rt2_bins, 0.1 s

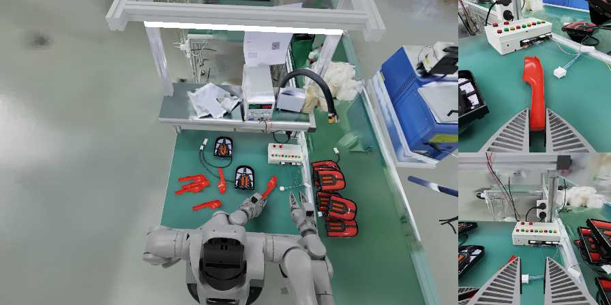R 331 -338 177, 91 6 -42, 6 -100 0, 35. L 366 -192 22, 63 -48 -61, -60 -80 0, 21. Camera -165 -12 1384, 51 2 -86, 5 -100 1

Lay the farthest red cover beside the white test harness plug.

0 129 129 129 129 128 128 178 128 128 128 128 128 128 177
